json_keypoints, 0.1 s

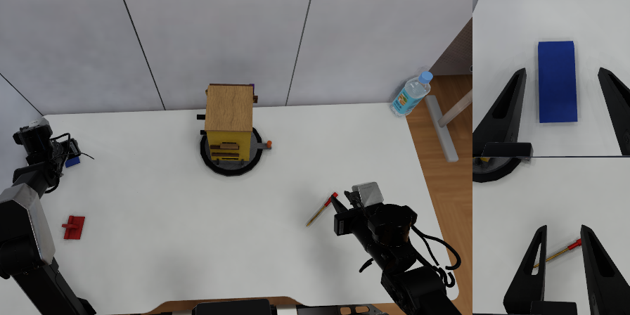R 286 -258 179, 82 20 -54, 23 -97 -1, 31. L 519 479 51, 67 24 -70, 34 -94 0, 65. Camera 72 -12 879, 42 -1 -91, -5 -100 -1
{"right": {"points": [187.4, -282.9, 243.2, 279.6, -233.8, 178.9, 291.5, -283.2, 178.4]}, "left": {"points": [438.4, 449.6, 134.5, 533.7, 439.0, 50.8, 504.3, 518.9, 50.5]}}

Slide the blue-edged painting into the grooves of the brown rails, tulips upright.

{"right": {"points": [187.5, -282.8, 243.5, 279.6, -233.1, 179.2, 291.8, -283.8, 178.7]}, "left": {"points": [444.2, 454.9, 128.6, 539.1, 445.0, 44.2, 508.1, 524.8, 43.4]}}
